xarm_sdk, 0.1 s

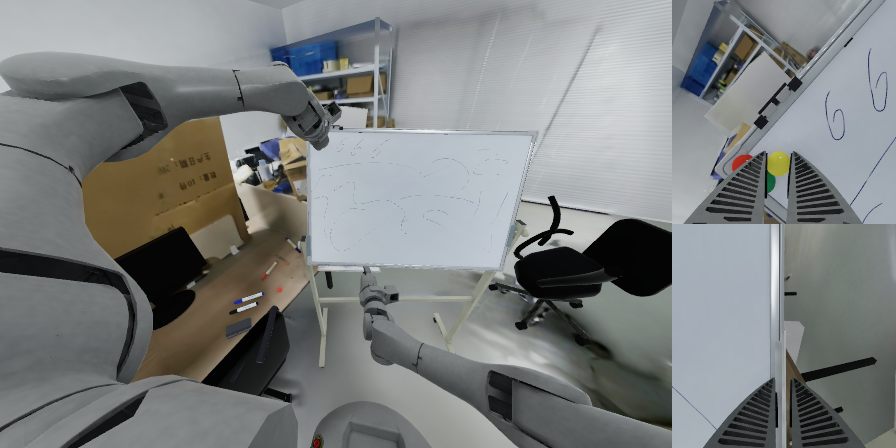R 643 70 -6, 92 18 -36, -37 2 -93, 15. L 829 259 511, 92 17 -36, -19 -62 -76, 26. Base. Head 12 36. Camera 49 37 674, 79 20 -58, 19 -98 -8
right.set_servo_cartesian([643.4, 70.1, -5.6, -111.0, 4.5, -80.9])
right.set_gripper_position(106)
left.set_servo_cartesian([829.1, 259.1, 510.7, -115.4, -32.5, -65.3])
left.set_gripper_position(181)
base.move(0.0, 0.0, 0.0)
head.move(11.7, 35.9)

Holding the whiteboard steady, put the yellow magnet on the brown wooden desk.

right.set_servo_cartesian([643.4, 70.0, -5.7, -111.0, 4.5, -80.9])
right.set_gripper_position(48)
left.set_servo_cartesian([816.8, 257.4, 515.8, -115.6, -32.4, -65.2])
left.set_gripper_position(119)
